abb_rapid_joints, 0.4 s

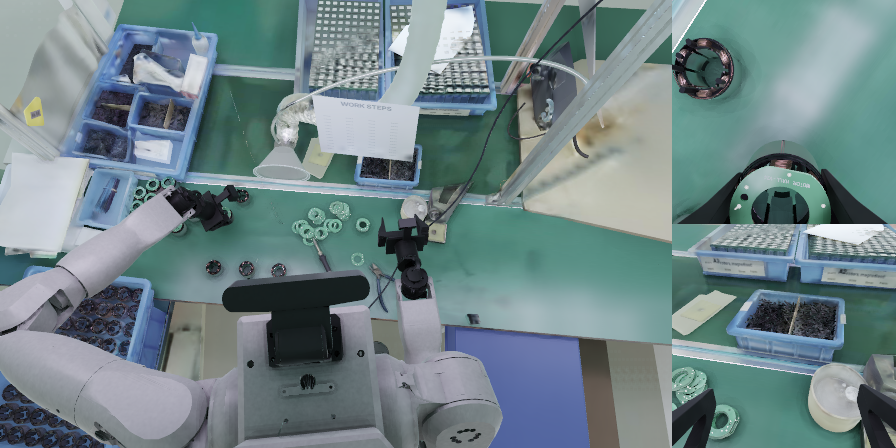R joints 30 -4 -3 127 -3 -25 1, 452 -248 176, 94 0 -33, 1 -100 2, 89. L joints 61 62 -92 -95 39 36 32, 548 265 83, 14 -33 -93, -91 -42 1, 46. Camera 39 -44 1306, 35 -2 -94, -9 -100 -1
T_ROB_R: MoveAbsJ [30.4,-3.5,-3.2,126.5,-3.3,-25.5,0.7], vmax, fine, tool0;
T_ROB_R: g_MoveTo 89.4;
T_ROB_L: MoveAbsJ [61.0,61.7,-91.7,-94.6,39.5,36.0,32.3], vmax, fine, tool0;
T_ROB_L: g_MoveTo 45.8;

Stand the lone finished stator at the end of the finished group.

T_ROB_L: MoveAbsJ [62.7,58.8,-91.9,-83.1,33.8,28.2,42.3], vmax, fine, tool0;
T_ROB_L: g_MoveTo 32.6;
